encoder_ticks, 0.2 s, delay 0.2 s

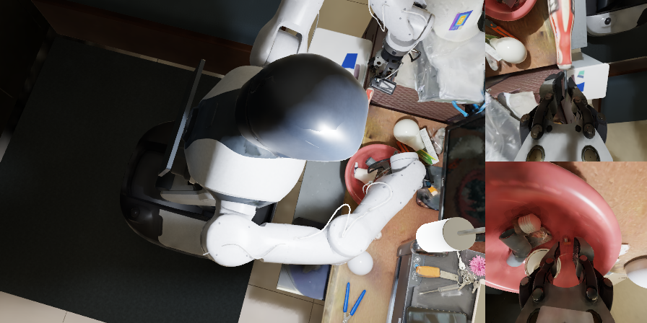R joints -4 -101 -19 -47 14 40 62, 454 76 34, 10 -1 -100, 34 -94 4, 24. L joints 99 42 -77 -110 58 -49 18, 307 376 209, -4 -25 -97, -99 17 0, 6. Camera 51 -291 1393, -7 24 -97, 97 26 0
2007,896,1831,1512,2211,2502,2755,24,3170,2521,1167,794,2703,1490,2256,6

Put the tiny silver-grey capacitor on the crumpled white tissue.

1989,865,1826,1588,2217,2470,2782,23,3170,2521,1167,794,2703,1490,2256,0
